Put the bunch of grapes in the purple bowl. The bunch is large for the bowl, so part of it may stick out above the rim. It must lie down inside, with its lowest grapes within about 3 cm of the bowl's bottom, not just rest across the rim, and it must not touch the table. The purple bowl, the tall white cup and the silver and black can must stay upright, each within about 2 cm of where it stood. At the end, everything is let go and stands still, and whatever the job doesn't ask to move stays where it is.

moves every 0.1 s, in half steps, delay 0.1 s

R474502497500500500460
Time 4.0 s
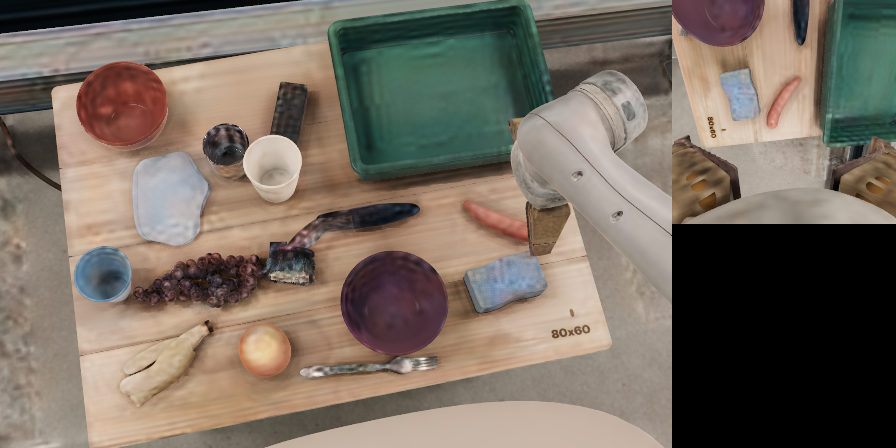C572 R566778350497599512513512402176e596681257

R449506492498500500460
R426506492498498500460
R424506491498498500460
R424506491498498500473
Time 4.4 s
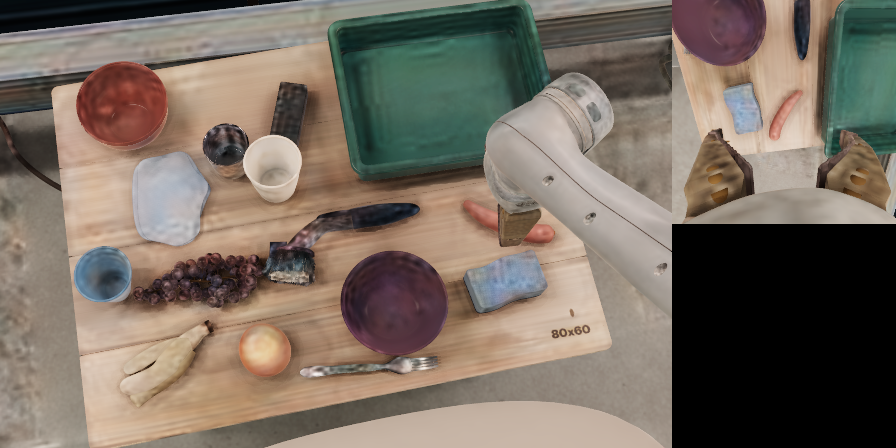C572 R558780349498599511512511401132e594681259

R424506491498498500489
R424508491
R427508490
R425508489498498500500
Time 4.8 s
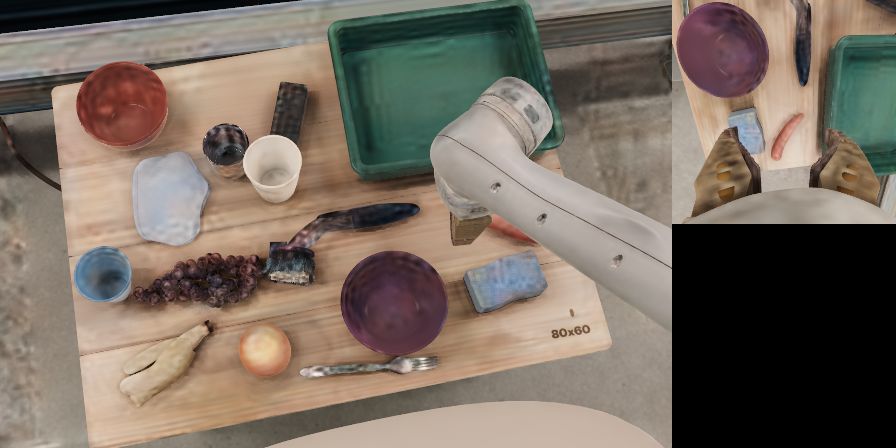C572 R543781347498600510512510401106e590680264

R424508491
R424510491
R425514489498500500500
R425516487
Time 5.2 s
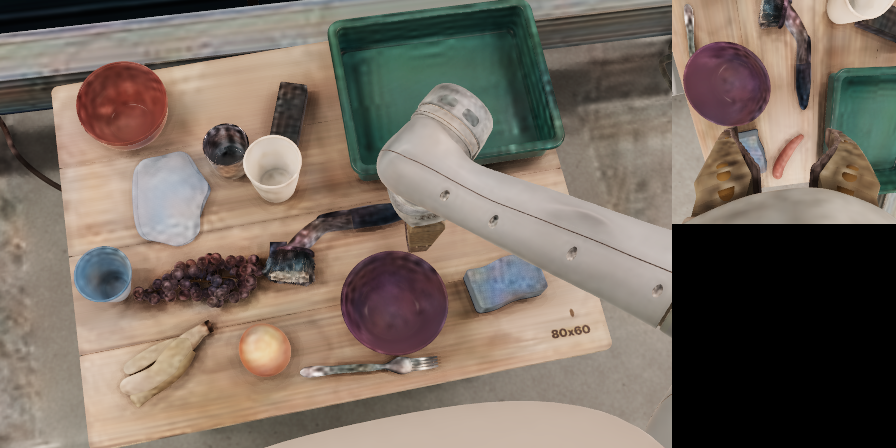C572 R527783345498600509511509401106e585681271

R425514487496498499500
R425514489
R423516489
R425516487
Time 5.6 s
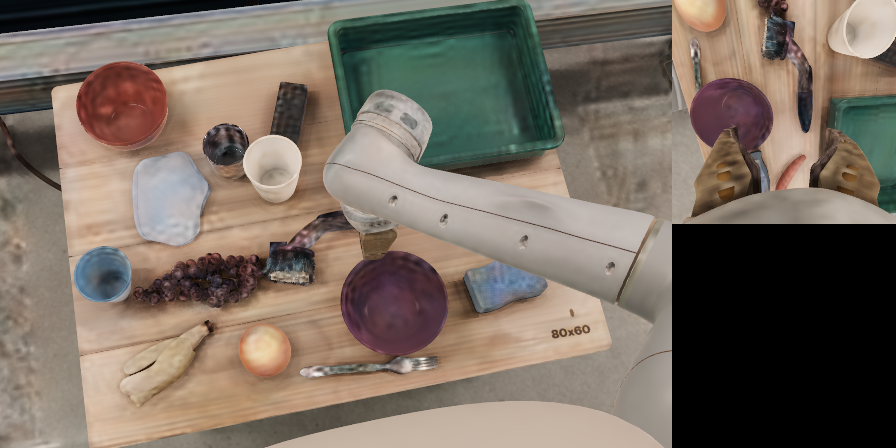C572 R515785343498600507511507401106e579682278

R425518487496498499500
R425520487
R427518490
R427518490498498500500
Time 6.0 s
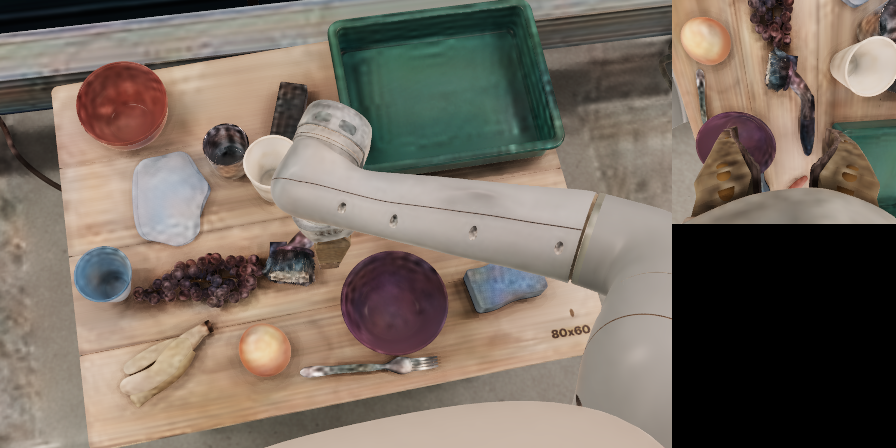C572 R498789340499600506511506401106e571685287

R427520488
R427522488496498499500
R427522488
R427524490
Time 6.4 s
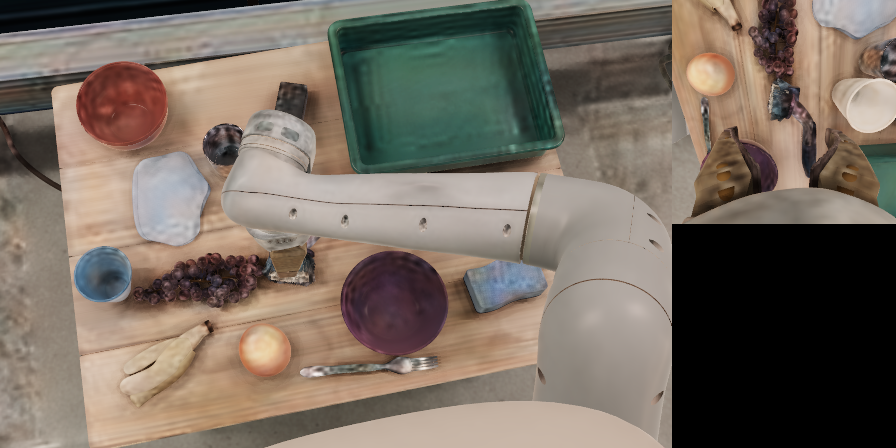C572 R484793338499600504511504401106e562688295

R431526489498500500500
R433528489
R433530489496500499500
R435532489
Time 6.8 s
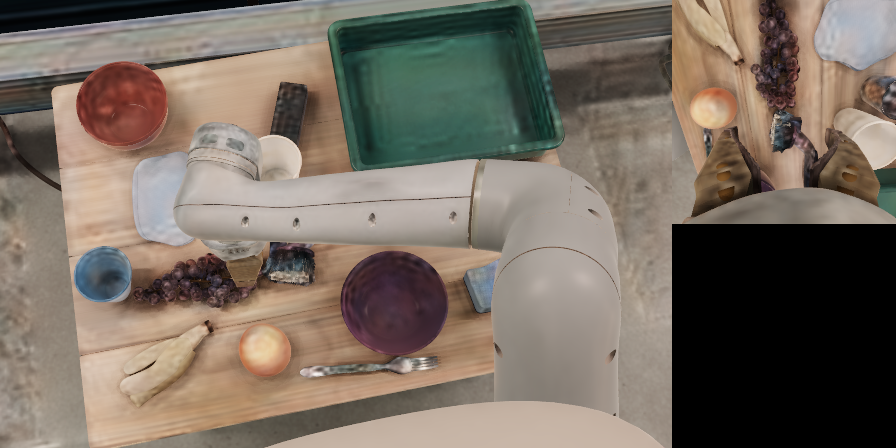C572 R470798336499600503511503401106e552692303

R437536490
R437538490496498499500
R443536491
R462526495
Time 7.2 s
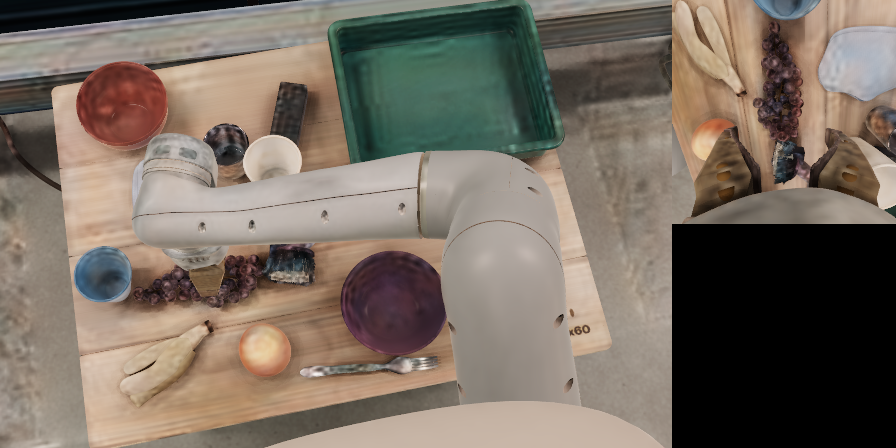C572 R457804335499600501511501401106e541697309

R476526495
R480530498
R482530497
R486524497
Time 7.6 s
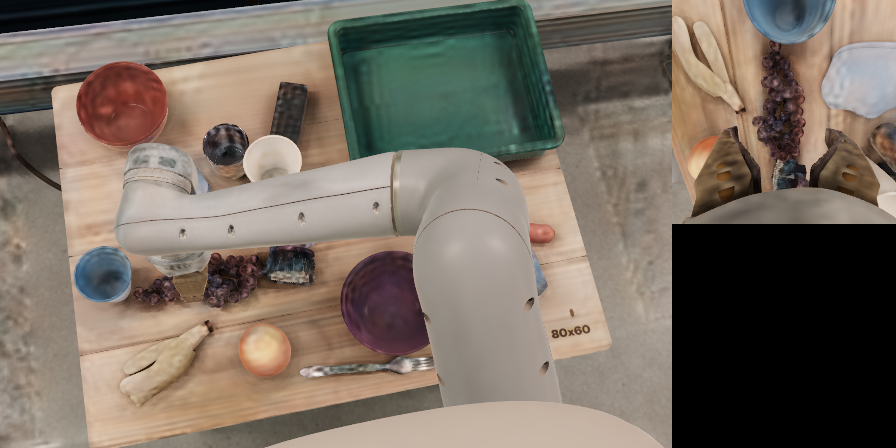C572 R452810334499600500511500401106e536701312

R488520498
R490516498
R492514500
R494512501
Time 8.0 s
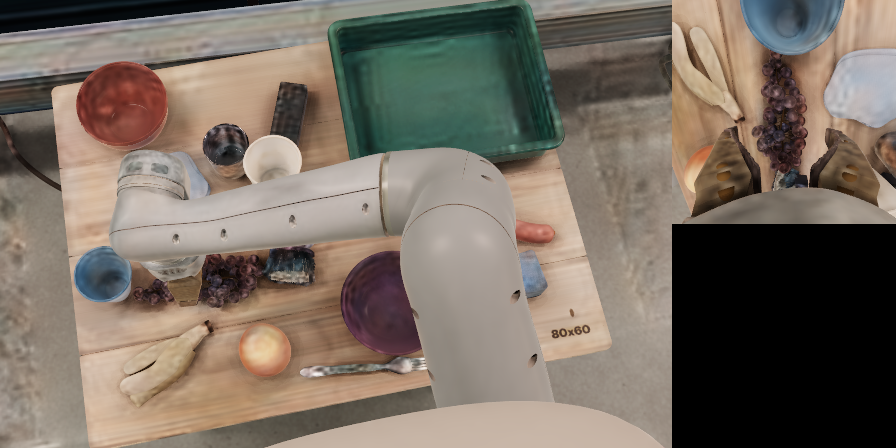C572 R450813333499600500511500401106e533703314

R494512499
R494510499
R494510499
R496508501
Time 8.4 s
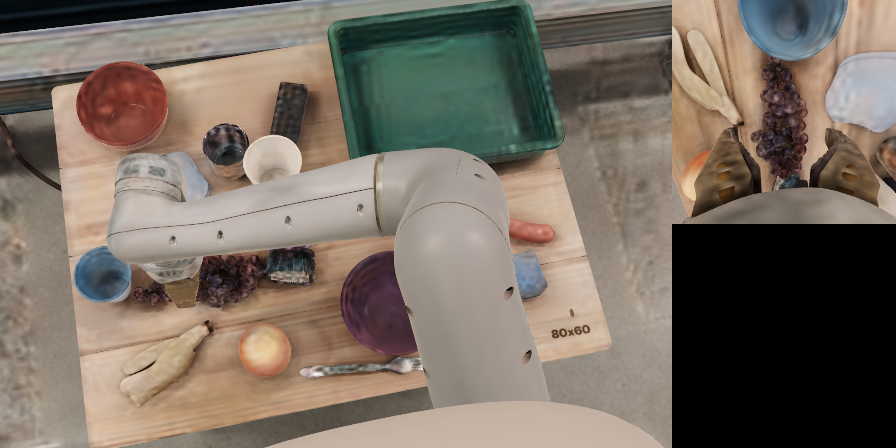C572 R449815333499600500511500401106e532704314

R498506502
hold
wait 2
R500520500498502500500
R502536500
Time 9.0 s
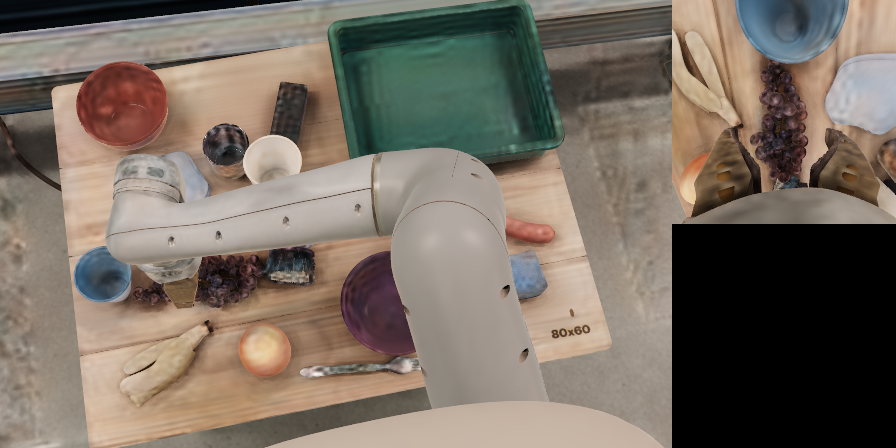C572 R448816333499600500511500401106e531705315

R502546498
R502540498
R503534496
R502520498
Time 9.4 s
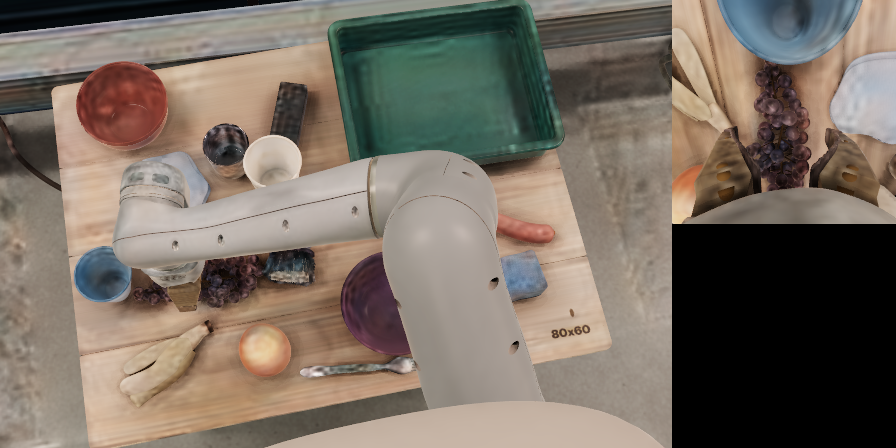C572 R448823333499600500510500401106e530709317

R500518498
R500518498
R500518498
R500514498
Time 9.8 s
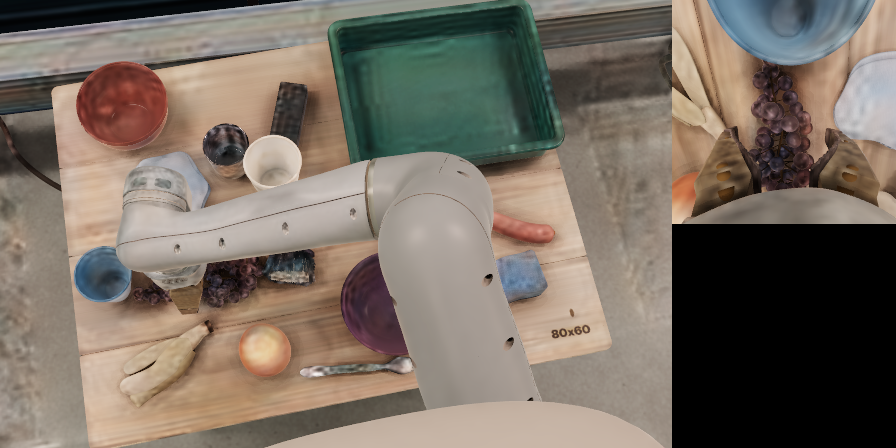C572 R448827333499600500510500401106e529711318

R500512498
R502512498
R502512498
R500512498
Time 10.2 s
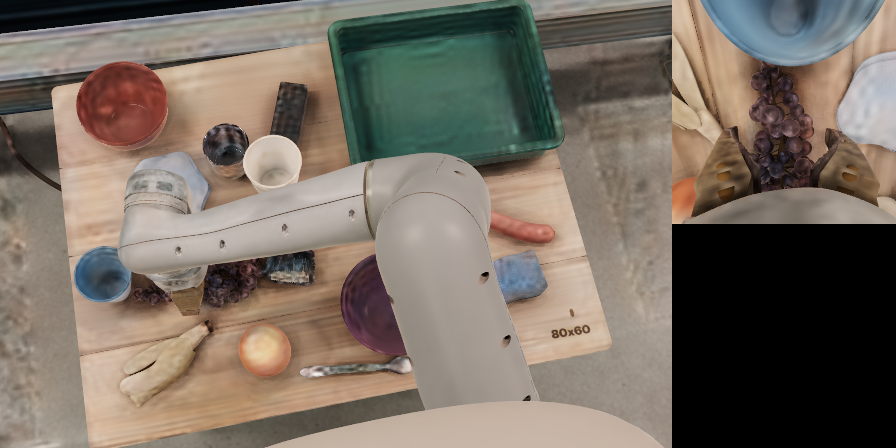C572 R448830333499600500510500401106e529713318

R500508498
R500504498
hold
hold
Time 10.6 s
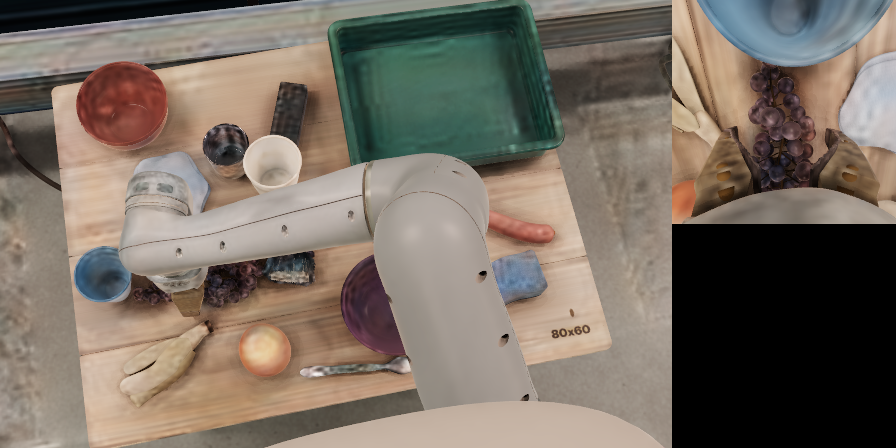C572 R448831333500600499510499401106e529713319

hold
R502504500
R502508500
R500510500500500498500
R500510500
R500510500
R502510500
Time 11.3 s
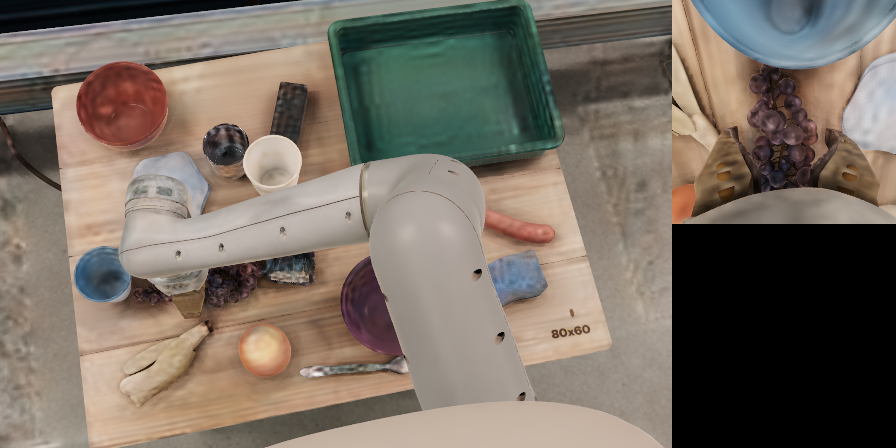C572 R448833333500600500511500401106e528714319

R500510500
R500510500
R500510500
R500510500
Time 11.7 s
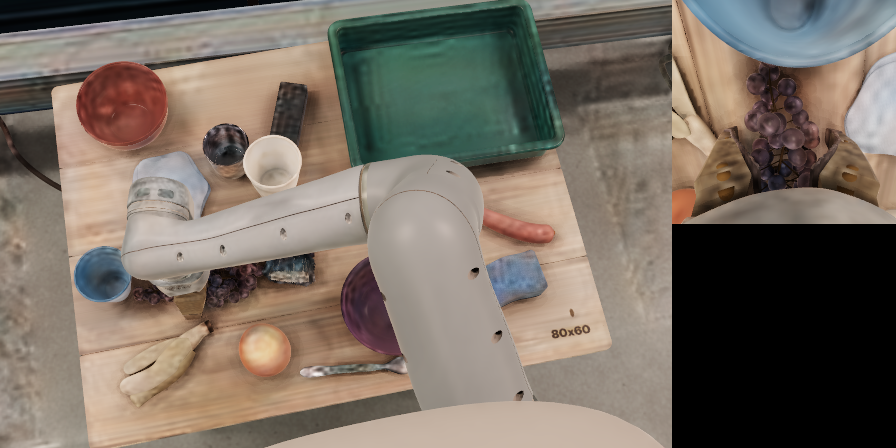C572 R449835333500600500510500401106e527716319

R500510502
R500500500
hold
R500498500
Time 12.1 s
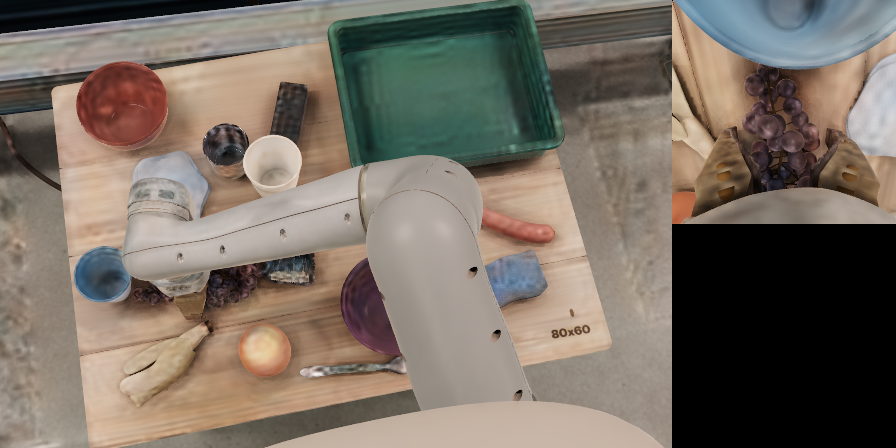C572 R448836333500600500510500401106e527716320

hold
R500492500
R500486500
R500488500500500500460
R500492500500500500460
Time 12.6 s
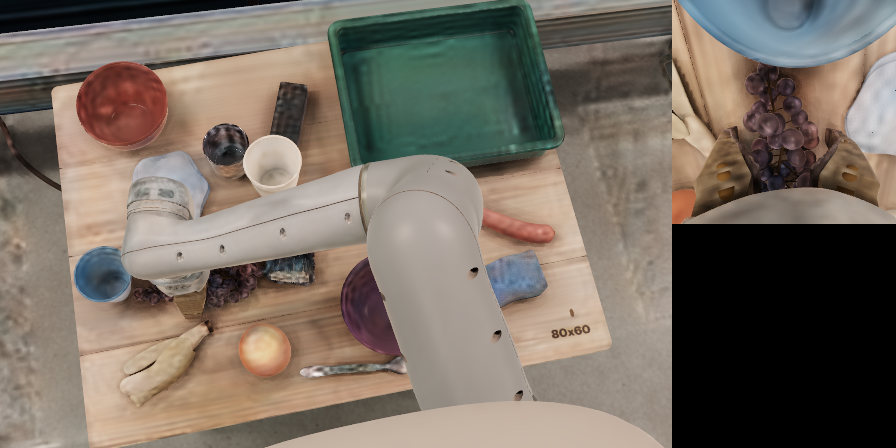C572 R449835333501600500510500401099e527716319

R500496498500500500460
R500498500500500500460
R500498500500500500460
R500496500500500500460
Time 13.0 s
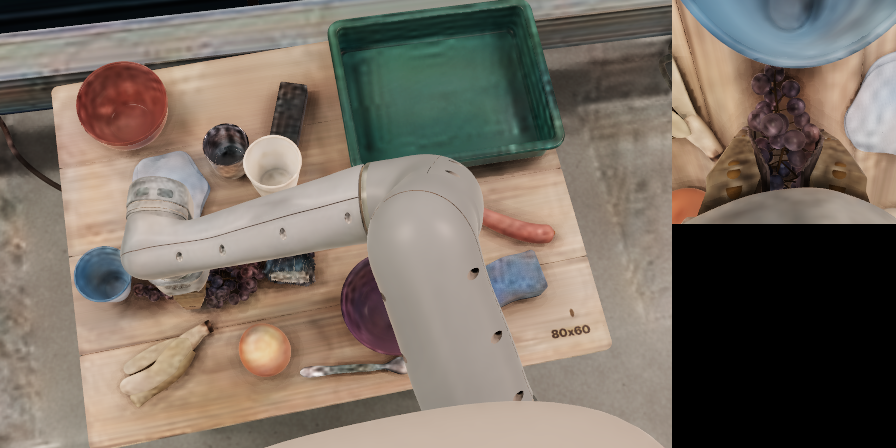C572 R448834333501600500510500401071e527715319

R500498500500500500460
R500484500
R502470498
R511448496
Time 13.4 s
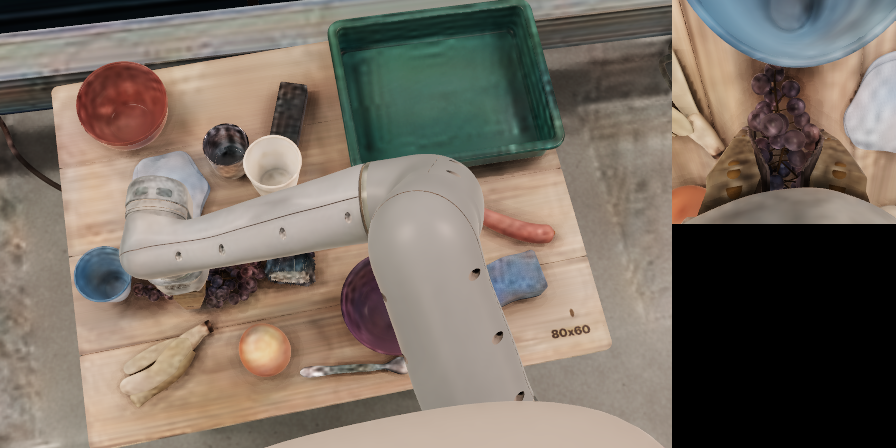C572 R449833333501600500510500401071e528714319

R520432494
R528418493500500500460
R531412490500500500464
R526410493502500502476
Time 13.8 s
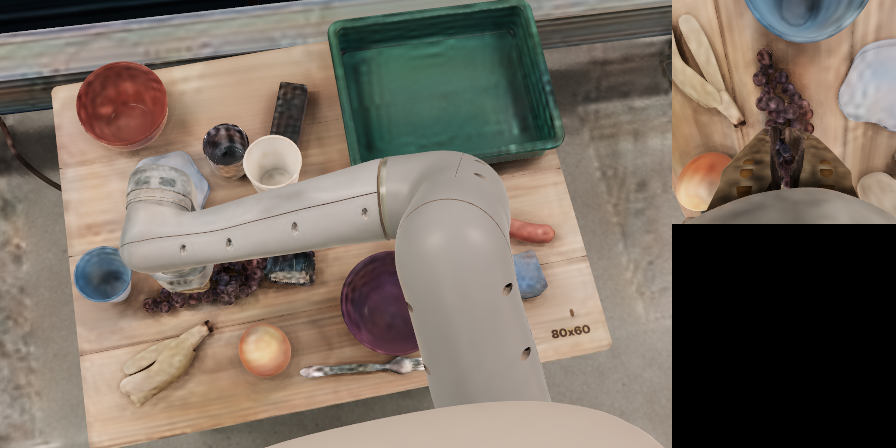C572 R453819331501600499510499401016e533706315

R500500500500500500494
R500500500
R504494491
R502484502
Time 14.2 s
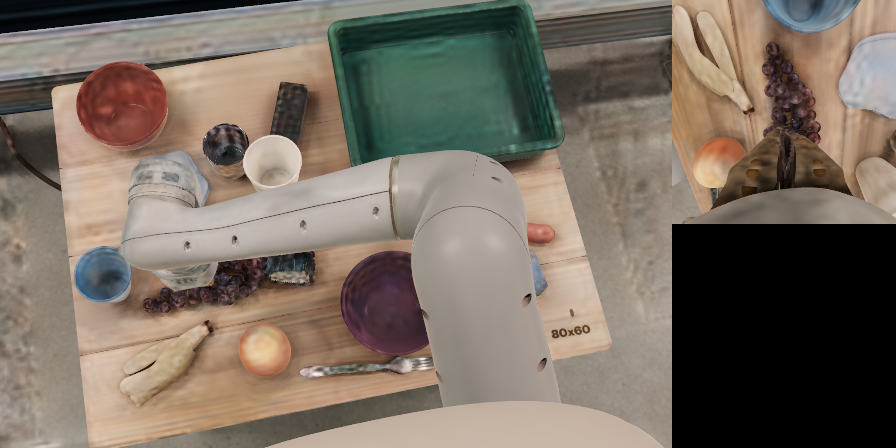C572 R454813330501600499510499401000e536703313

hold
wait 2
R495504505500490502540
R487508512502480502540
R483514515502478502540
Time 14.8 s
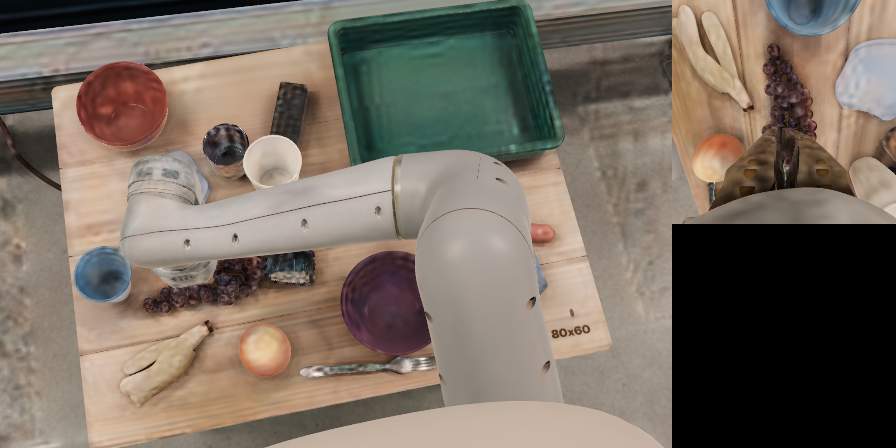C572 R454812331500600499516499401020e536702312

R481518513502478502540
R486524509500486500540
R491530506500492500540
R493540503500494500526
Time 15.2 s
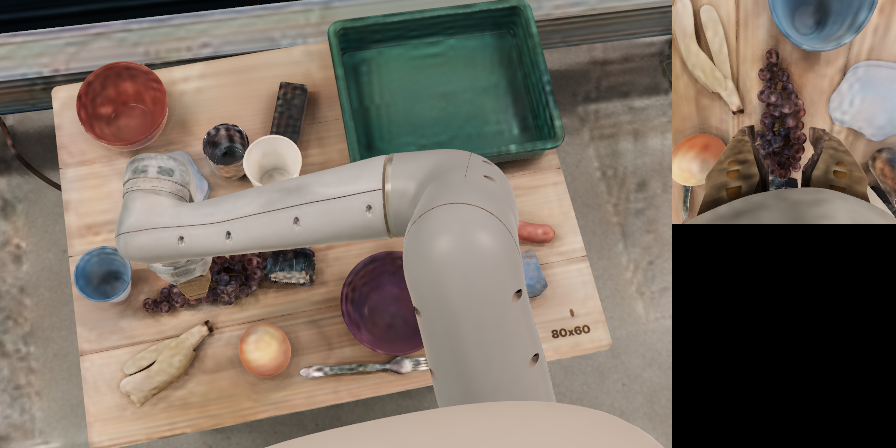C572 R451816333499600500528500404081e534705314

R498548502500498500512
R498532500
R500528500
R498530500
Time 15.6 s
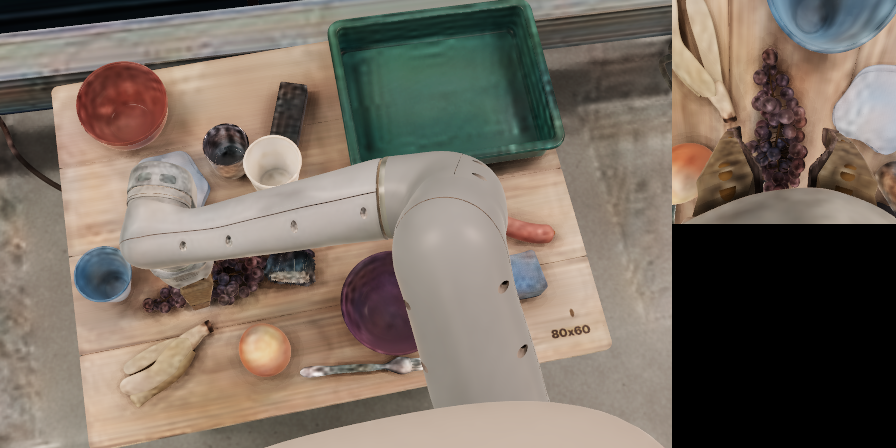C572 R451823333499600500530500404100e532709316

R500532500
R500526500
R500522500
R498518500
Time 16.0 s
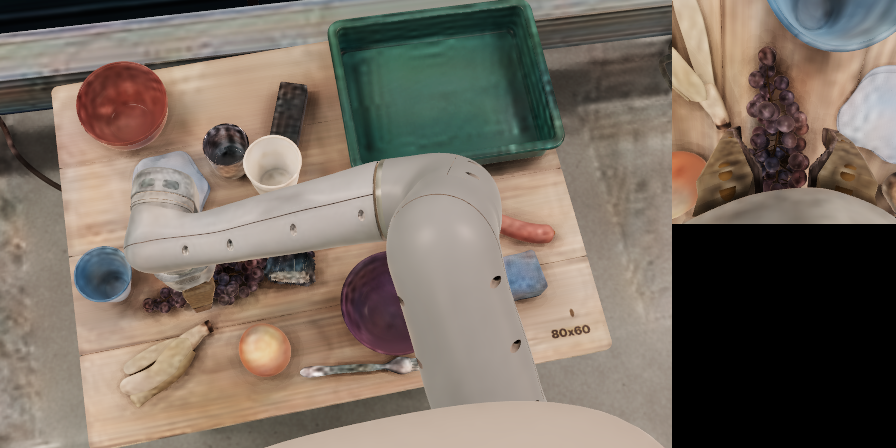C572 R451828334499600500530500405100e531711317

R498516500
R498514500
R500512500
R498512500
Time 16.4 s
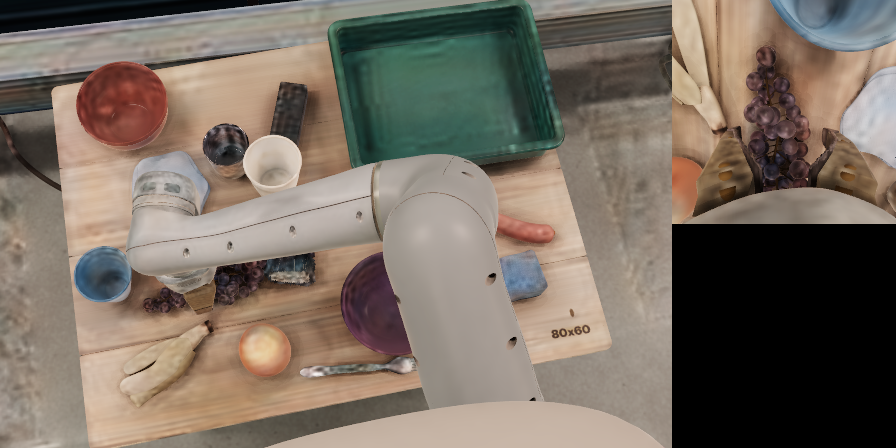C572 R451830333499600500530500405100e531713318

R498512500
R498508500
R500504500
hold
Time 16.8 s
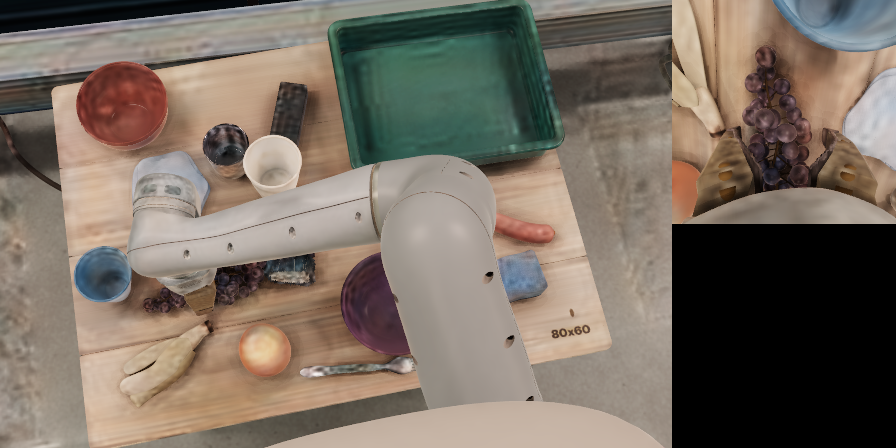C572 R450832333499600500530500404100e530714318

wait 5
R498506500
R498510502
R500508500
R500506502
R500508502
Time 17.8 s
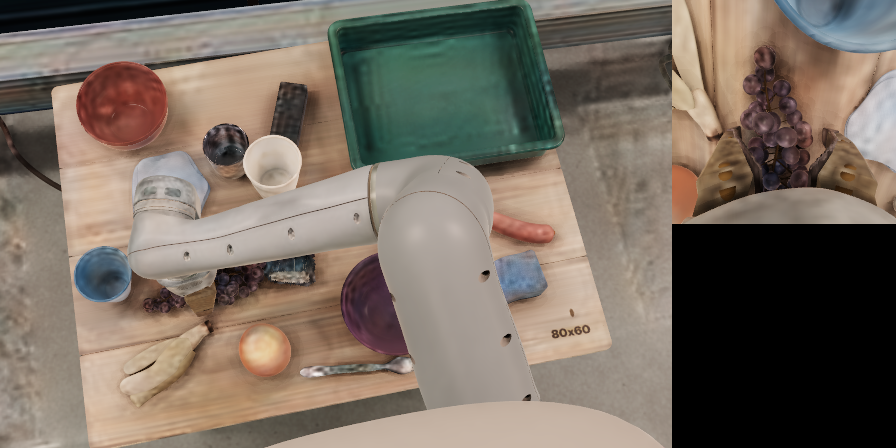C572 R450833333499600500530500405100e530715319

R500508500
R500508500
R500508502
R500508502
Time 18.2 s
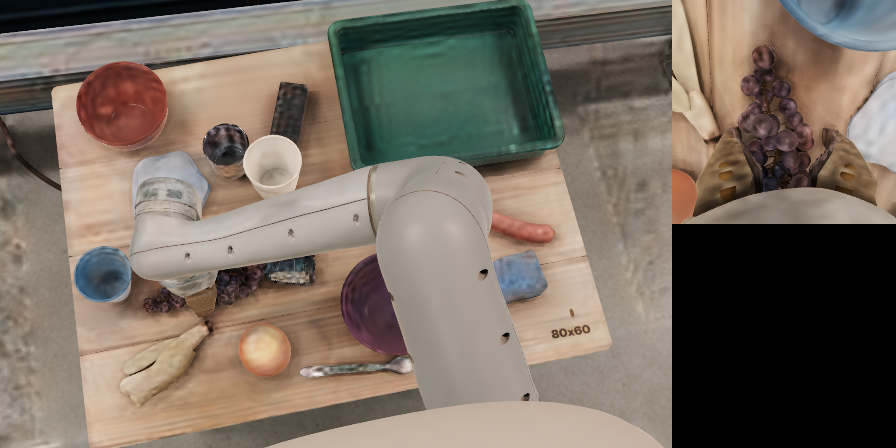C572 R450835333499600500530500405100e530715319

R498508500
R500500500
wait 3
R500496500
R500490500
R500490500500500500460
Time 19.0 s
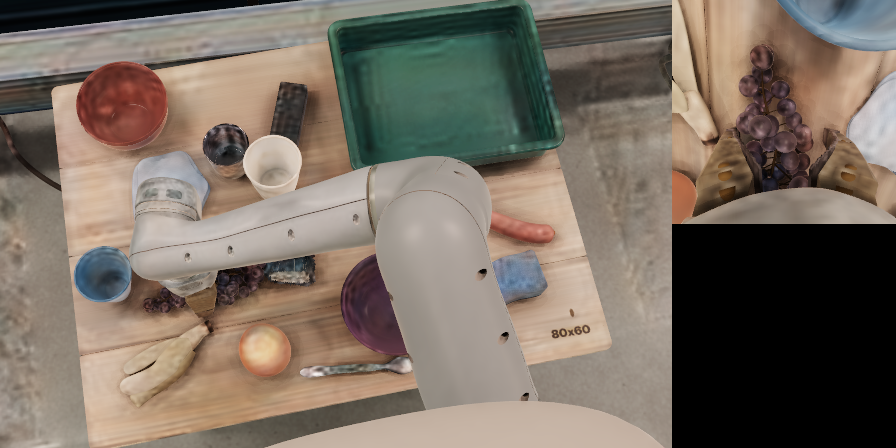C572 R450835333499600500529500404101e530716319

R500492500500500500460
R500496500500500500460
R500498502500500500460
R500498502500500500460
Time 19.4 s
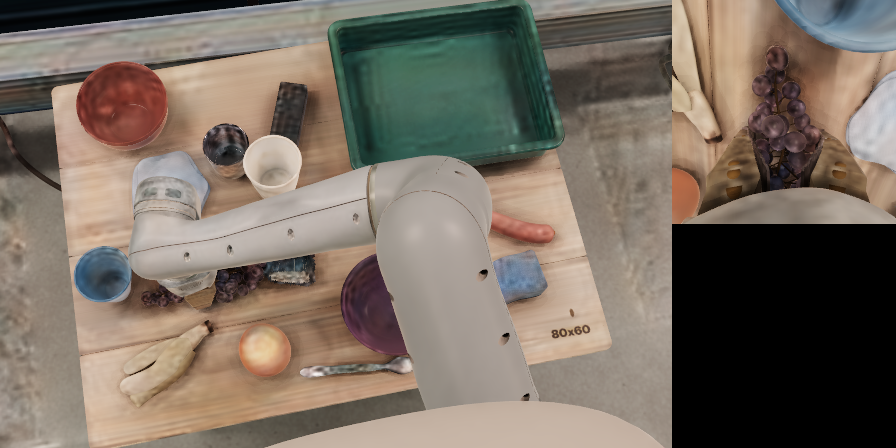C572 R450834333499600500529500404071e530715319

R500498502500500500460
R500498500500500500460
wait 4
R500486500
R500472500
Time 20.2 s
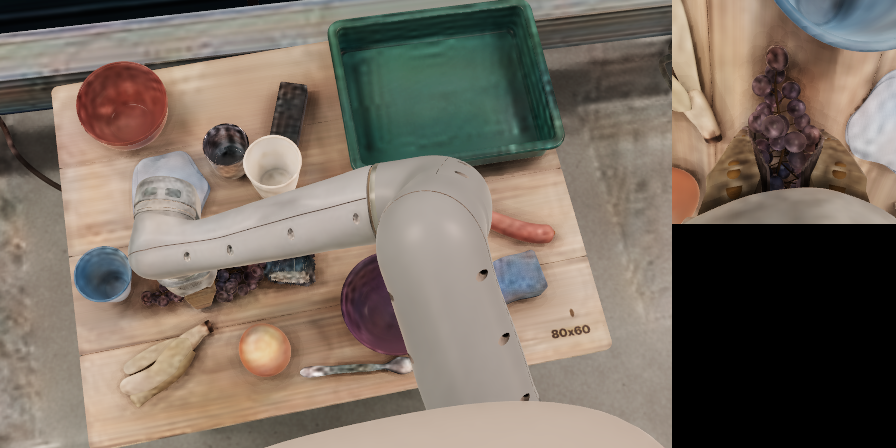C572 R450834333500600500529500404071e530715319

R503448494
R506432489
R507418487
R507412485
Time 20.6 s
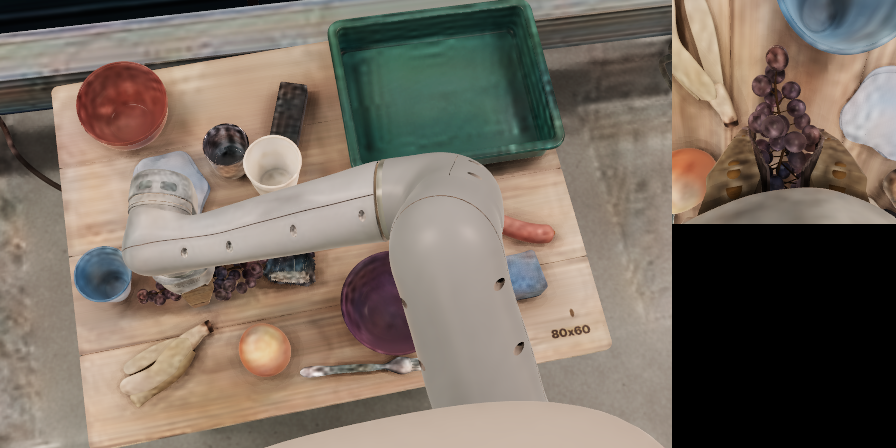C572 R451823331500600500530500404071e532708316

R507410487
R506412489
R505448495
R502484498
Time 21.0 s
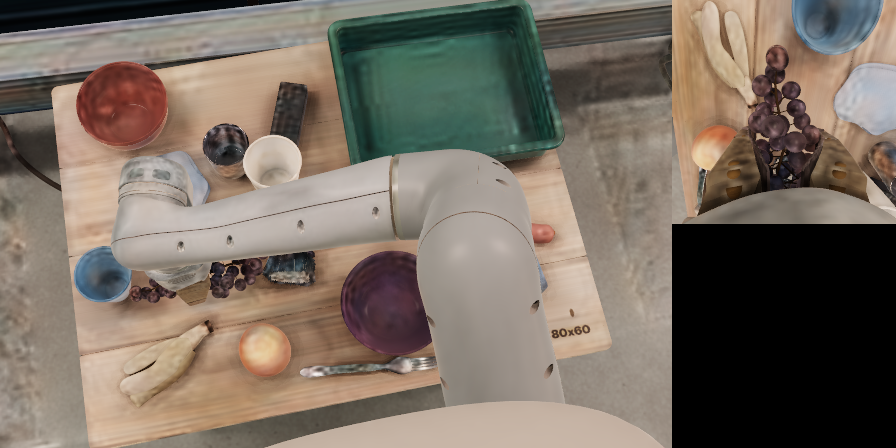C572 R452806329500600500529500404071e537699311

hold
hold
hold
R521484496499502504490
R542466494498502510490
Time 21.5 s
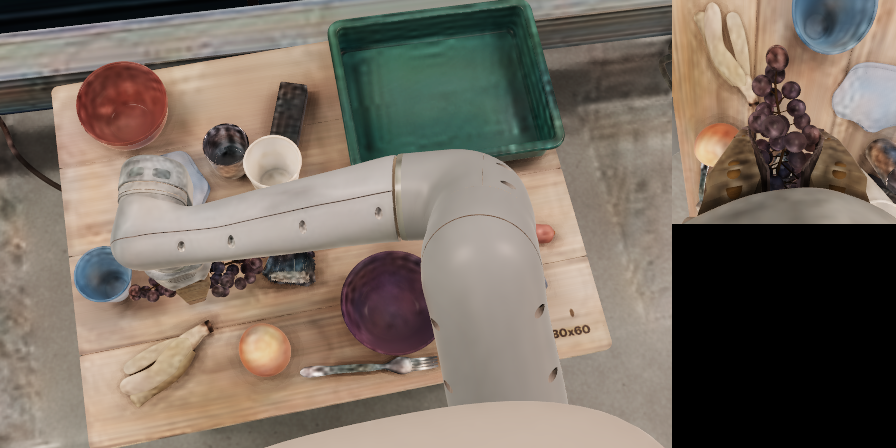C572 R453805328499600500530500404071e539698309

R560462497499504518490
R568470495496506522490
R575474494496508522490
R547484499497506514490
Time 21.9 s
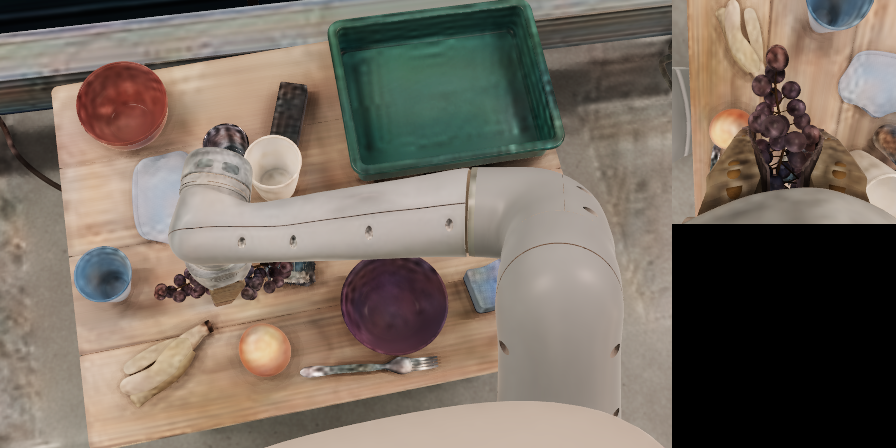C572 R464799326486599497528501404071e556694302

R549488497497506514490
R555488490496504522490
R579488493496508522490
R551492498497506514490
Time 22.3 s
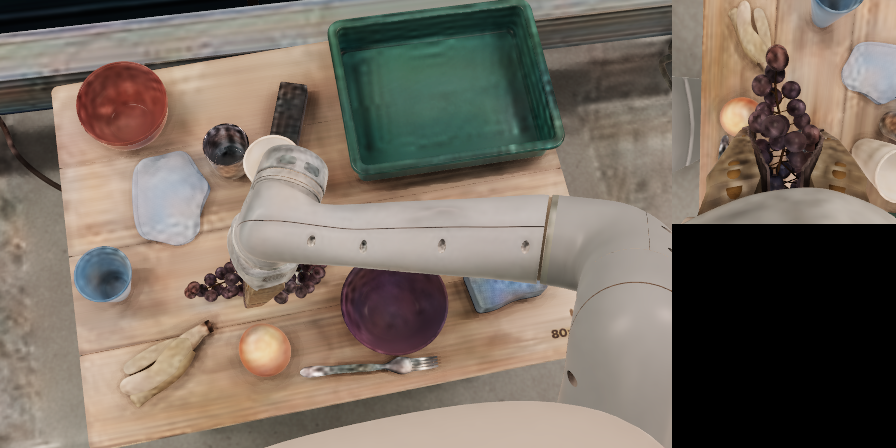C572 R473796325475597495525502403071e570693293

R549494497497506514490
R555492490496506522490
R577496491493508523490
R550498495495506513490
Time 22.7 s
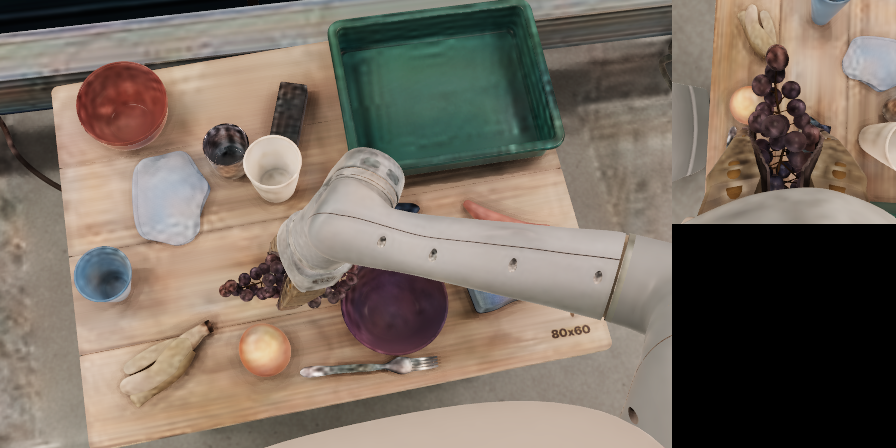C572 R484794324463593494522503402071e584694282

R548500495497508514490
R557498491496506522490
R573502492494508521490
R547500497497506514490
